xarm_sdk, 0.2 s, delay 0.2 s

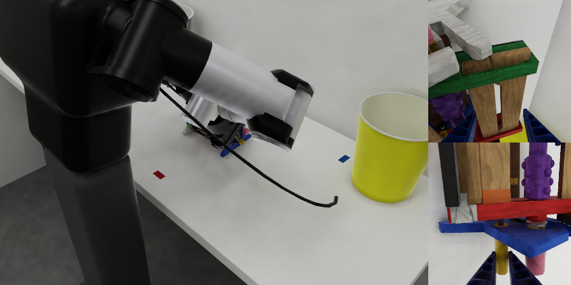R 368 -87 59, 55 21 -81, 82 4 57, 15. L 422 24 102, 61 -31 -73, 77 4 63, 51. Camera -364 -746 822, 54 56 -62, 72 -70 -1
right.set_servo_cartesian([368.1, -87.3, 58.8, 144.5, -8.6, 98.9])
right.set_gripper_position(119)
left.set_servo_cartesian([422.0, 24.1, 101.9, 138.8, 15.5, 79.8])
left.set_gripper_position(416)

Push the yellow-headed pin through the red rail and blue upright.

right.set_servo_cartesian([363.7, -88.8, 67.3, 144.4, -8.6, 99.0])
right.set_gripper_position(225)
left.set_servo_cartesian([416.6, 26.9, 108.4, 138.7, 15.5, 79.8])
left.set_gripper_position(452)
